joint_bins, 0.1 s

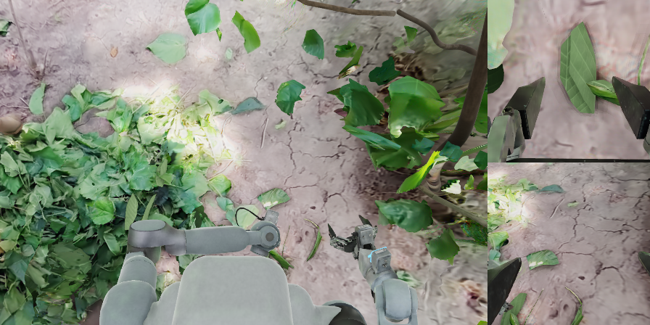R joints -126 64 69 137 34 -25 -23, 305 -321 397, 79 23 -57, 28 -96 0, 101. L joints 26 -80 62 -83 -111 22 -68, 293 -105 80, 13 -9 -99, -31 -95 4, 61. Camera 40 -5 1561, 36 0 -93, 2 -100 1

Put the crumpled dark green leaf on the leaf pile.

128 128 128 128 128 128 128 255 130 125 130 137 132 128 135 155
